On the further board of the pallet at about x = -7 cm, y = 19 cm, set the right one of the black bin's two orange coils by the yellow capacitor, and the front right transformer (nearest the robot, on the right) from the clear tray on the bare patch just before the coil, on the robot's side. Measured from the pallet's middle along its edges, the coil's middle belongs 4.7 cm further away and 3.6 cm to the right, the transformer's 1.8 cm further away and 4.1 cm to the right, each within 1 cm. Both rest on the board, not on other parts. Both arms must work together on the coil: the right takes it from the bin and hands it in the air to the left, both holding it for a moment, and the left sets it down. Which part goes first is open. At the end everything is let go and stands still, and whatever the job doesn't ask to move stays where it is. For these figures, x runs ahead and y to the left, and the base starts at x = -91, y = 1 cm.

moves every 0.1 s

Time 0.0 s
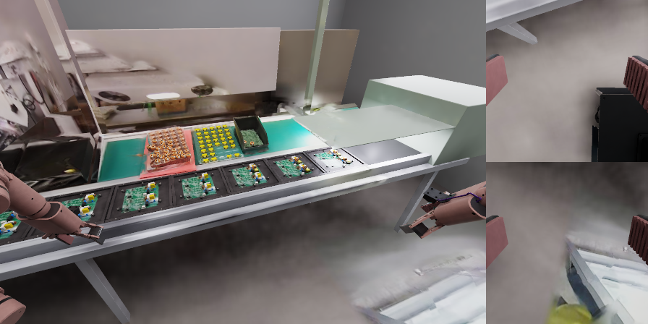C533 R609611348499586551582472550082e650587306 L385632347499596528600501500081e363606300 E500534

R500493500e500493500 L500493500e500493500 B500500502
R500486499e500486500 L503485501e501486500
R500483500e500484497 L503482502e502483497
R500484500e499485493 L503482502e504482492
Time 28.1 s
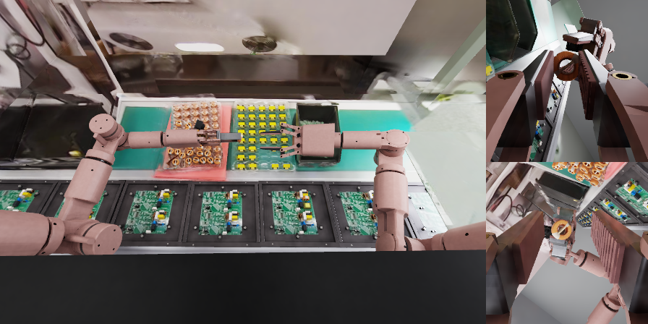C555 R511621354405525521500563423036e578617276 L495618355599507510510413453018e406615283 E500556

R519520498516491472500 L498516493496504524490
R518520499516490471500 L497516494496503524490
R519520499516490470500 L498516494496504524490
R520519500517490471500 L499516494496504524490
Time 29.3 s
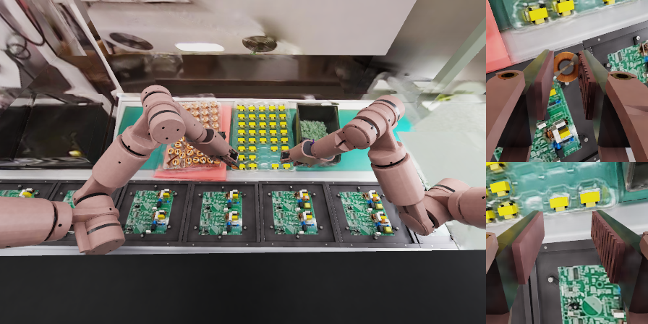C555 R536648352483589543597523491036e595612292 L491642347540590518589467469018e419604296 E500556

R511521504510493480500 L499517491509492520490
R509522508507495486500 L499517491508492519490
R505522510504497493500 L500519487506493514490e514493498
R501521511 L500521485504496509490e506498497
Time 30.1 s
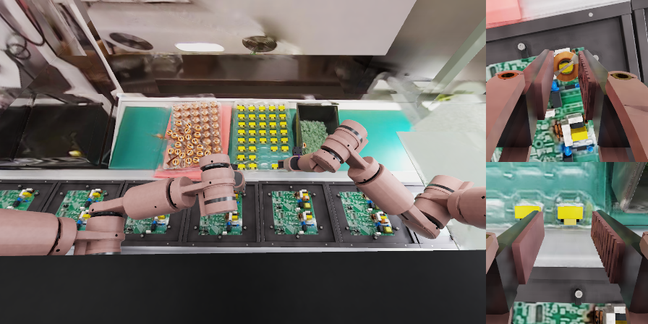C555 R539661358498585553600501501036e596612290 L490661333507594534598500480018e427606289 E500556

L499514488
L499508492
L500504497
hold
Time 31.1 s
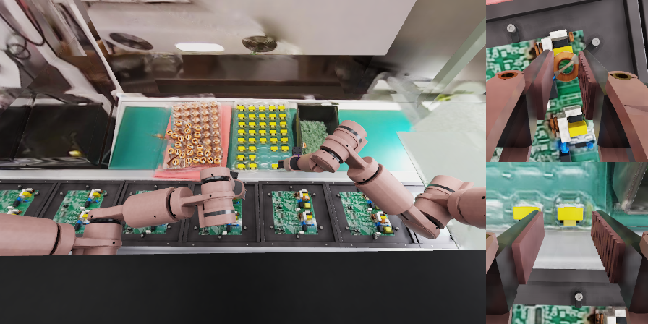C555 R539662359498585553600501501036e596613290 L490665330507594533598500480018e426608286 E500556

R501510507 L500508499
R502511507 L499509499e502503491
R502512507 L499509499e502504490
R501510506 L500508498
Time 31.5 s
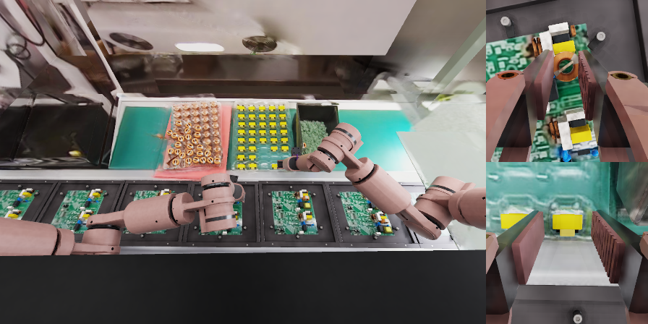C555 R539666362498584554600501501036e597613290 L490669330507594534598500480018e426610283 E500556

R501508504 L500505500
R501506503 L500503500
R500504502 L500502500
R500502502
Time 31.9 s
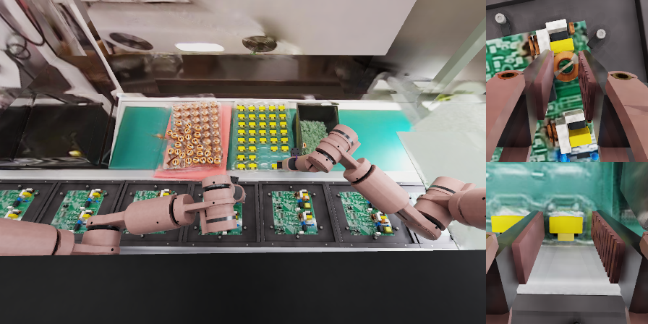C555 R540669364499585553600501501036e597613290 L490671330507594534598500480018e425610283 E500556

Le504501493
Le504501493
hold
hold
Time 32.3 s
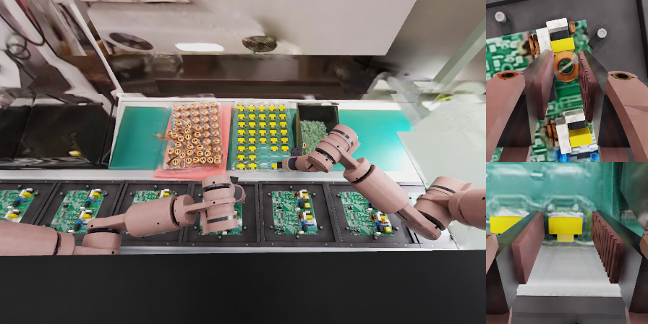C555 R540670364499585553600501501036e597613290 L490671330507594534598500480018e426610282 E500556

hold
hold
R499500500
L499500501
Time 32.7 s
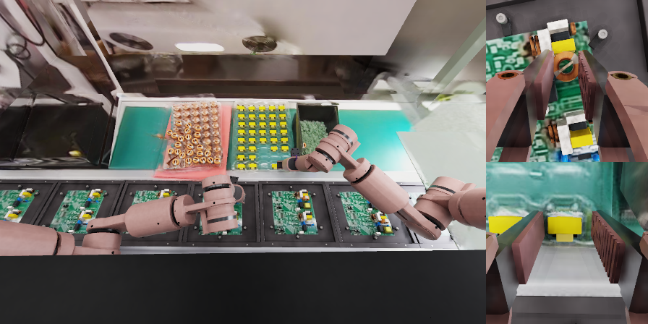C555 R540670364499585553600501501036e597613290 L490671330507594534598500480018e426610281 E500556

R499500500500500499493 L499500500500500501514
R500500500500500499493 L500499500500500501511
R499500500500500500487 L500499501500500500508
R499500500500500500487
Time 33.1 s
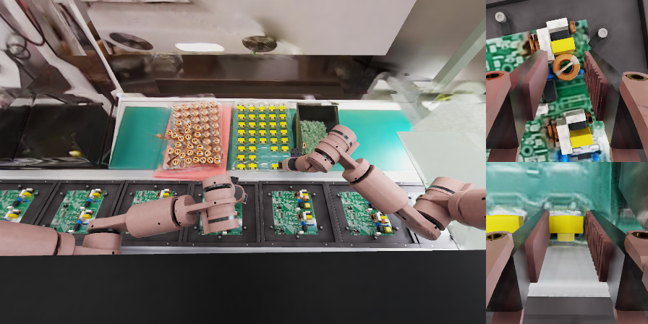C555 R540671364500585553600500501027e596613290 L490671330506594534598501480028e426610281 E500556

R500499500500500500487
R500500500500500500487
R500500500500500500493
R500500500500500500493
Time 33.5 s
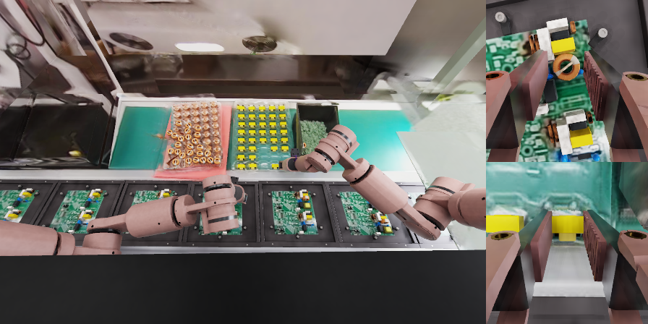C555 R540671364500585553600500501023e596613290 L490671330506594534598501480028e426610281 E500556

R500497499500500500493 L500496500
R500493498 L500493500
R500487497 L501488500
R500482496 L501483500
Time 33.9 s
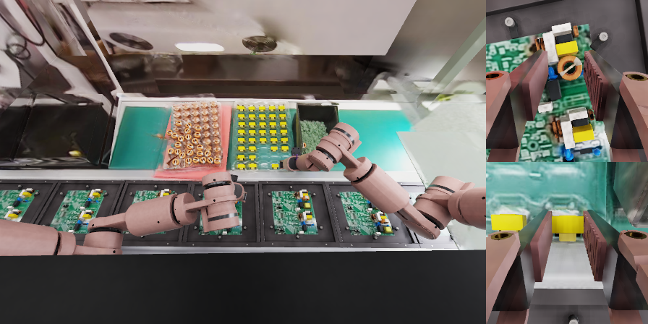C555 R540667362500585553600500501023e596613290 L489668330505594534598502480028e427609282 E500556

R499481496 L501480500
R499481495 L501480500
R499486496 L501486501
R499491498 L500491501
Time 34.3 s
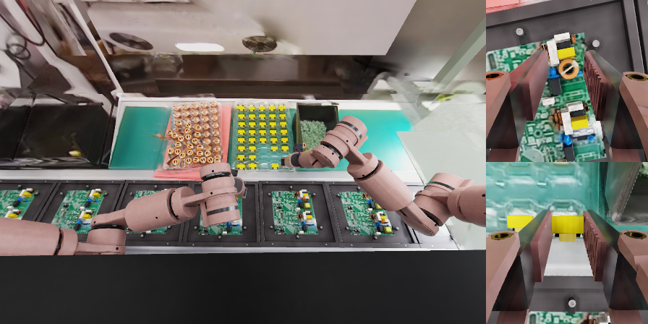C555 R540661361500585553600500501023e596612292 L490661330505594534598502480028e429608283 E500556

R500495499 L500495500
hold
hold
hold
R495500497499500500490 L494498500
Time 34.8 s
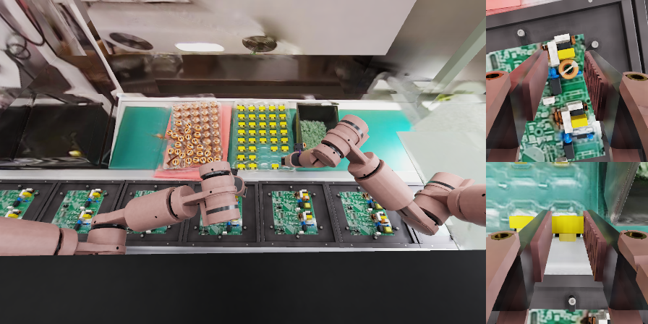C555 R540660360500585553600500501023e595611292 L489659330506594534598501480028e429608283 E500556

R491499494 L488496500
R481498488497500500490 L477492501
R474498483494500500490 L466490502
R466496478493500501490 L456488502
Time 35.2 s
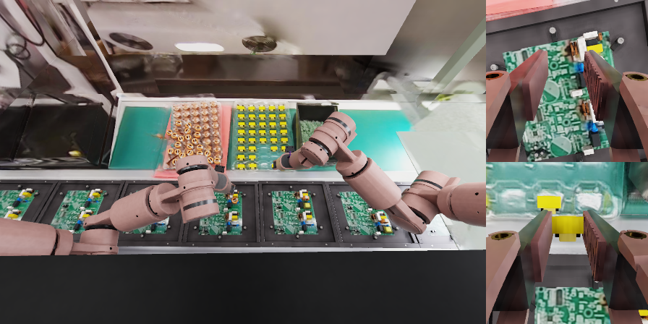C555 R531659354500588547600500501023e586610292 L478655330506594534598501479028e422611283 E500556

R460495474493500501490 L449485502
R458496473493500501490 L446484502
R458495473493500501490 L446484502
R460496472492499500490 L447484502
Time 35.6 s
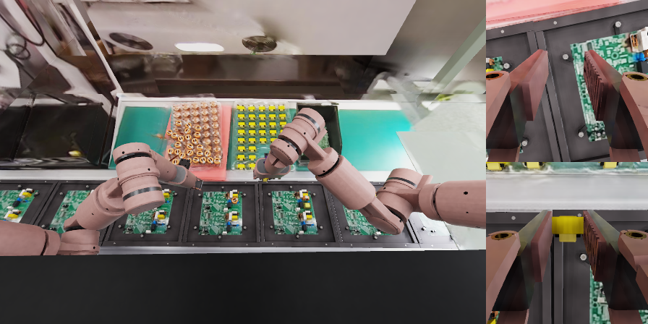C555 R514658342499593537600500501023e570604290 L455648331506594534598501480028e409615284 E500556

R459496472492499500490 L448483503
R462497475493500500490 L455485502e480504499
R464500475494500500490 L460488502e484503498
R470505479496500501490 L473493501
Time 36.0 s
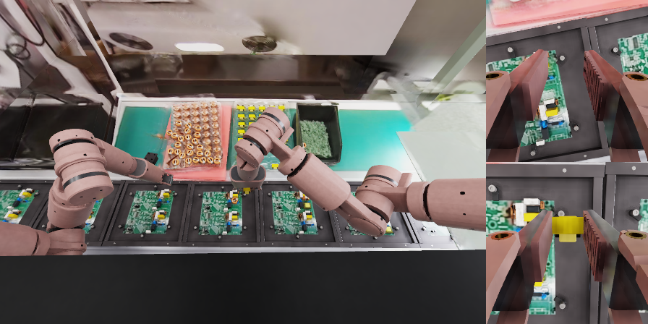C555 R499658331500596527600500501023e557597287 L436643332506594534598501480028e400617285 E500556

R476510482497500500490 L484495501
R482511486e492491500 L492497500
R487510489e497494503
R493508495
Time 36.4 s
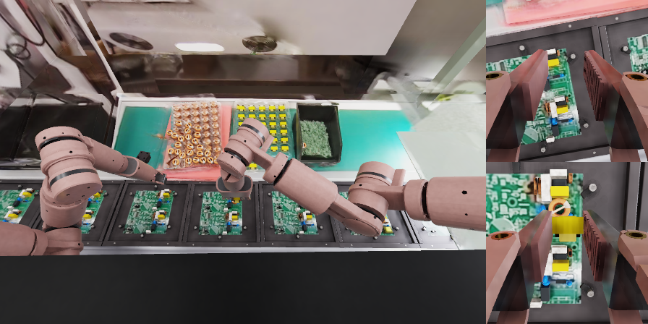C555 R492663326500597525600500500023e552593286 L433642332506594534598501480028e398617285 E500556

R496505496
R498502498
hold
hold
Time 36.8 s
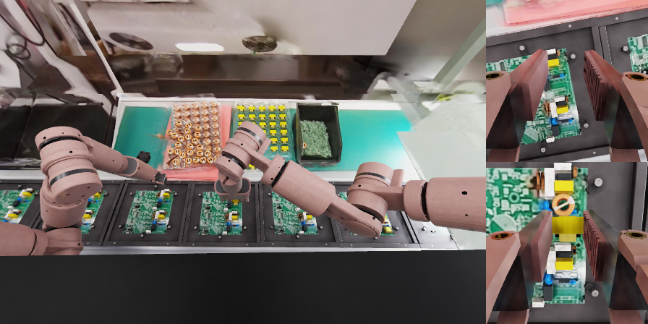C555 R491663325500597525600500500023e552593285 L433642332506594534598501480028e398617285 E500556

hold
R500501500
R500503500
R500506499
R500508499
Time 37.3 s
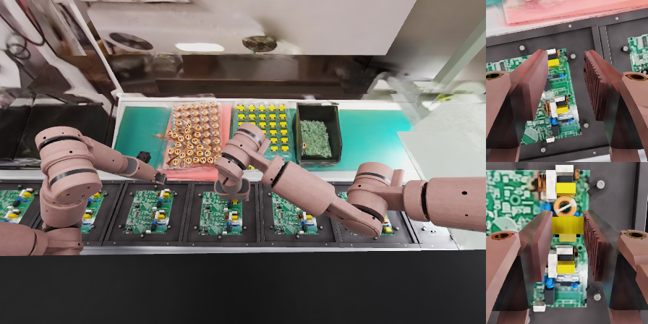C555 R491665326500597526600500500023e552593285 L433642332506594534598501480028e398617285 E500556

R500509500e505500506
R500511500e505500507
R502509501
R501508500
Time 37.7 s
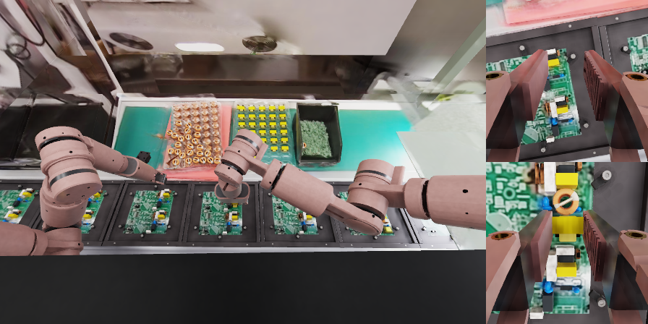C555 R490669325500597526600500501023e553593286 L433642332506594534598501480028e398617285 E500556

R500507500
R500505499
R500503500e504499505
R500502500e504498507
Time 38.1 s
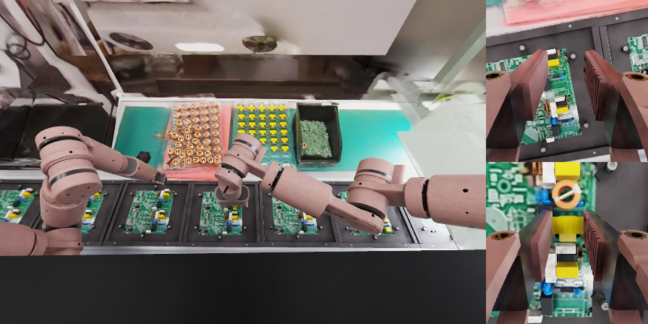C555 R490671324500597525600500501023e553593287 L433642332506594534598501480028e398617285 E500556

hold
hold
hold
hold
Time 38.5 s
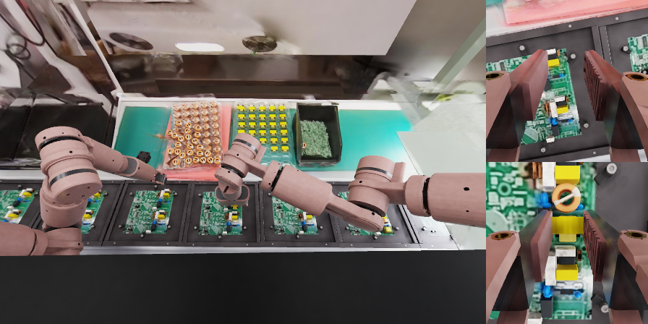C555 R490671324500597525600500501023e553593287 L433642332506594534598501480028e398617285 E500556

R500500500500500500514
R500500500500500500511
R500500500500500500507
hold
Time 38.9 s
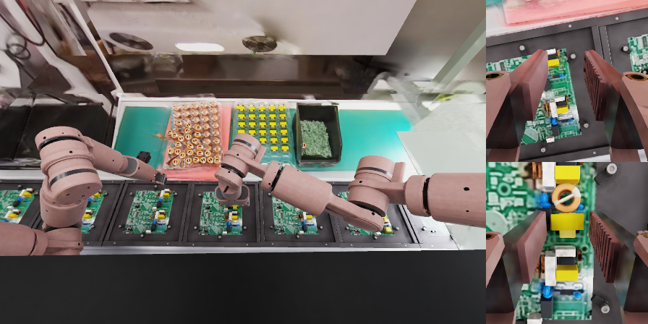C555 R490671324500597525600500501032e553593287 L433642332506594534598501480028e398617285 E500556

hold
hold
R500496500
R500492500
R500481500
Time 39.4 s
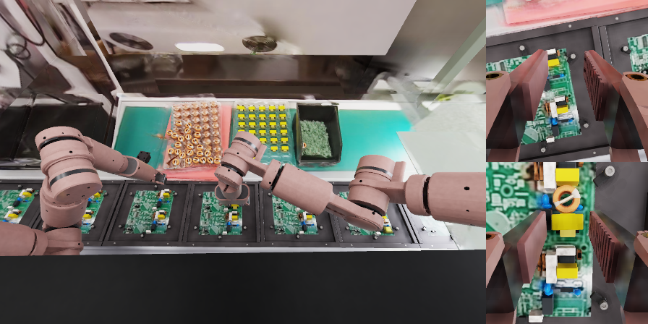C555 R490669324500597525600500501032e553592288 L433642332506594534598501480028e398617285 E500556

R500473501
R499467501
R500462501e500487513
R499470501e500488513
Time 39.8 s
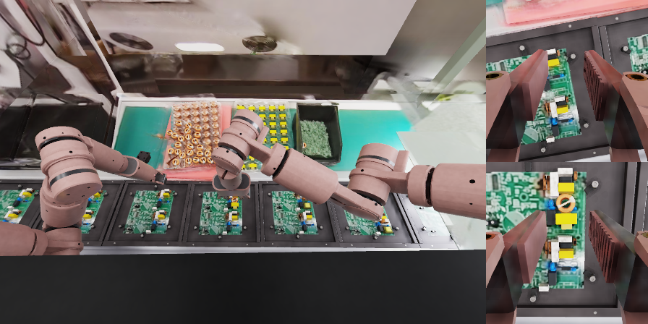C555 R490656324500597525600500500032e552589291 L433642332506594534598501480028e398617285 E500556

R499481502
R500491501
R499498501
hold
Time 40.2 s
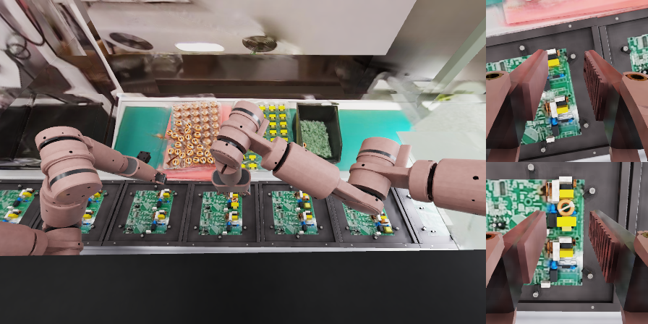C555 R490652325500597526600500501032e552587293 L433642332506594534598501480028e398617285 E500556

hold
hold
hold
hold
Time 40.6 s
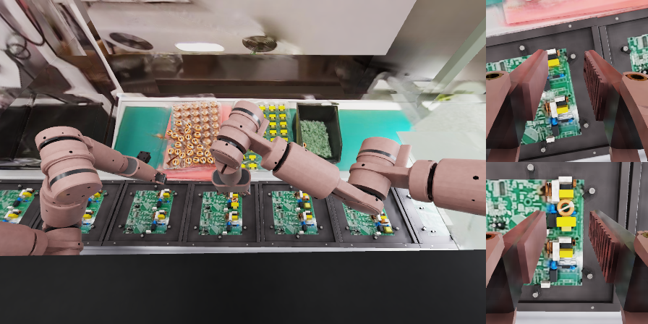C555 R490652325500597526600500501032e552587293 L433642332506594534598501480028e398617285 E500556

hold
hold
hold
hold
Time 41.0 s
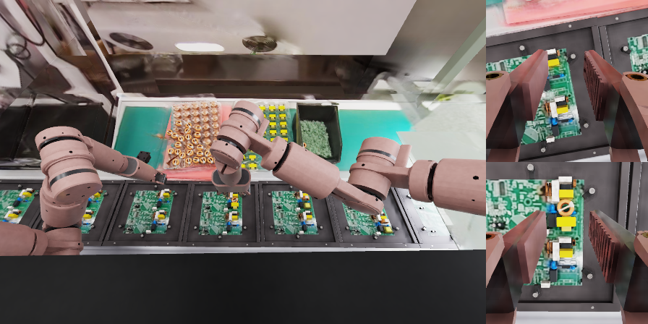C555 R490652325500597526600500501032e552587293 L433642332506594534598501480028e398617285 E500556

hold
hold
hold
hold
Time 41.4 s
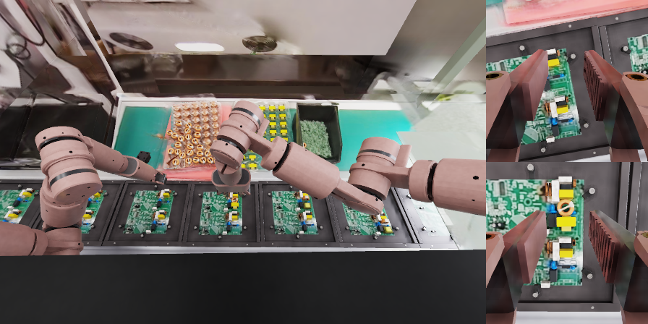C555 R490652325500597526600500501032e552587293 L433642332506594534598501480028e398617285 E500556

done
